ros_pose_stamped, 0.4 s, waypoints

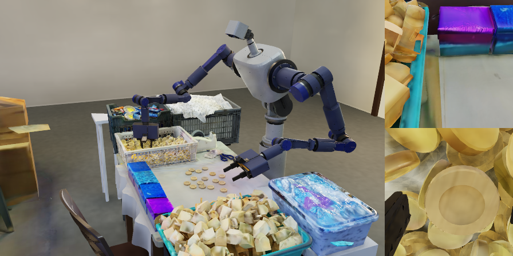R 591 -279 69, 0 0 -100, 89 -46 0, 49. L 378 425 197, 94 -1 -34, -1 -100 -2, 82. Camera 982 1617 891, -32 -88 -34, -94 34 0
right_pose: {position: {x: 0.5914, y: -0.2788, z: 0.0689}, orientation: {x: 0.855, y: 0.518, z: 0.000, w: 0.000}}
right_gripper: {position: 0.0494}
left_pose: {position: {x: 0.3784, y: 0.4245, z: 0.1970}, orientation: {x: -0.819, y: 0.010, z: -0.573, w: 0.003}}
left_gripper: {position: 0.0818}

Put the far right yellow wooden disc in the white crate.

right_pose: {position: {x: 0.5909, y: -0.2785, z: 0.1210}, orientation: {x: 0.855, y: 0.519, z: 0.006, w: 0.000}}
right_gripper: {position: 0.0502}
left_pose: {position: {x: 0.3780, y: 0.4245, z: 0.1966}, orientation: {x: -0.820, y: 0.010, z: -0.573, w: 0.003}}
